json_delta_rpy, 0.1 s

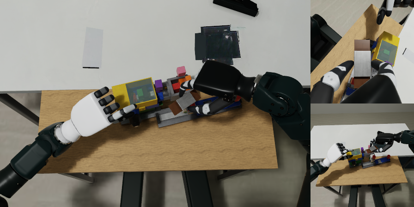R 413 -29 273, -24 64 -73, 80 56 22, 27, tips 8 72 188, 24 120 186, 7 87 132, -14 98 127, -34 112 121. L 395 96 260, 26 -95 -19, 11 -17 98, 39, tips 10 97 186, 0 141 196, 15 94 146, 37 102 140, 57 114 131. Camera 180 39 1017, 29 0 -96, 1 -100 0

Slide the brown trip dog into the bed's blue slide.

{"right": {"position": {"x": 0.2, "y": 5.6, "z": -4.1}, "rotation": {"roll": 1.0, "pitch": -0.3, "yaw": 1.0}, "grip": 0.00}, "left": {"position": {"x": 1.2, "y": -4.7, "z": -0.2}, "rotation": {"roll": 0.8, "pitch": -1.1, "yaw": -0.4}, "grip": 0.46}}
